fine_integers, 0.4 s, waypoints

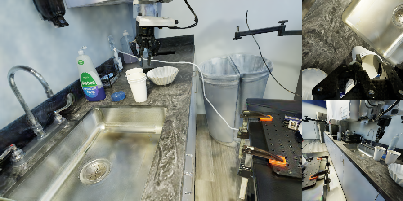R 601 -117 188, 12 14 -98, 66 73 18, 30. Camera 286 534 391, 39 -79 -47, -92 -36 -15
60148,-11739,18758,11058,28617,2633,3030

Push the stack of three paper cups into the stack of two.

62449,-12792,18264,11648,28225,2745,3025
